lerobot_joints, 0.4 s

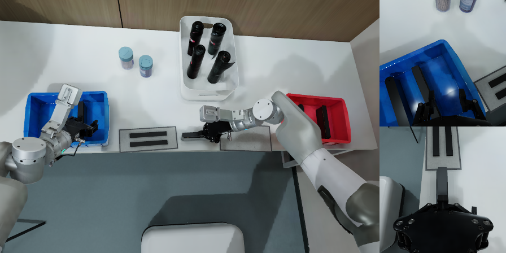R joints 74 2 -109 -23 51 0 58, 532 38 52, -3 60 -80, 100 5 0, 0. L joints -68 67 91 -76 -82 24 -11, 544 407 108, 60 -22 -77, -30 -95 3, 41. Camera 298 210 875, 29 -15 -94, -2 -99 15
{"right_j1.pos": 73.5, "right_j2.pos": 1.9, "right_j3.pos": -108.5, "right_j4.pos": -22.7, "right_j5.pos": 51.4, "right_j6.pos": -0.4, "right_j7.pos": 58.3, "right_grip.pos": 0, "left_j1.pos": -68.4, "left_j2.pos": 66.8, "left_j3.pos": 91.3, "left_j4.pos": -75.8, "left_j5.pos": -81.9, "left_j6.pos": 24.5, "left_j7.pos": -10.7, "left_grip.pos": 58}

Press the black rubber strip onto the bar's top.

{"right_j1.pos": 73.3, "right_j2.pos": 1.9, "right_j3.pos": -108.6, "right_j4.pos": -22.8, "right_j5.pos": 51.4, "right_j6.pos": -0.4, "right_j7.pos": 58.3, "right_grip.pos": 0, "left_j1.pos": -68.6, "left_j2.pos": 62.2, "left_j3.pos": 87.9, "left_j4.pos": -63.8, "left_j5.pos": -92.0, "left_j6.pos": 30.5, "left_j7.pos": 0.6, "left_grip.pos": 60}
